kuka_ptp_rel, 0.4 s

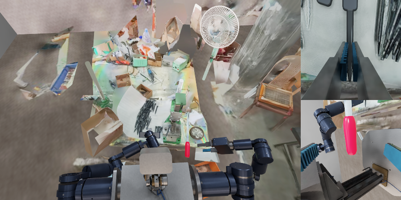R joints 122 -56 99 133 105 -102 -104, 213 -301 332, 13 84 -53, -9 -52 -85, 91. L joints -109 -122 152 -62 15 89 -61, 434 13 16, 34 -3 -94, -9 -100 0, 6. Camera -84 15 1323, 56 -1 -83, -5 -100 -2

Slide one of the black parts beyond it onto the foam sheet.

R: GRIP(91.7)
L: PTP_REL {A1 -0.59, A2 -0.50, A3 -0.12, A4 -2.84, A5 -0.24, A6 3.44, A7 0.83}
L: GRIP(54.9)
